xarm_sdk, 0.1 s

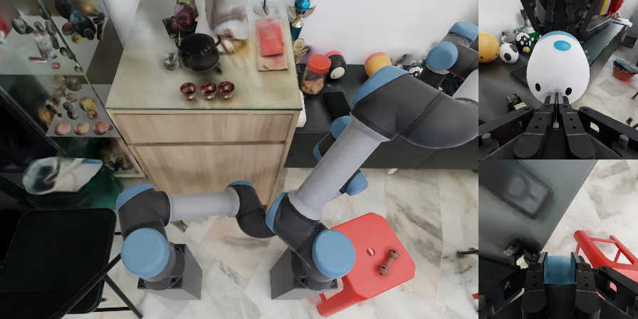R 578 -678 311, -14 6 -99, -85 -52 10, 30. L 501 -555 296, 45 -79 -41, -84 -53 10, 1. Camera -152 18 1104, 51 -2 -86, 0 -100 2
right.set_servo_cartesian([577.7, -678.3, 311.5, 174.5, 7.0, -59.3])
right.set_gripper_position(304)
left.set_servo_cartesian([501.0, -554.5, 296.4, 166.2, -65.0, -45.0])
left.set_gripper_position(12)

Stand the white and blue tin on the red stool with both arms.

right.set_servo_cartesian([556.0, -674.7, 305.4, 174.5, 8.5, -62.4])
right.set_gripper_position(306)
left.set_servo_cartesian([489.6, -555.2, 286.9, 167.5, -64.1, -49.8])
left.set_gripper_position(1)
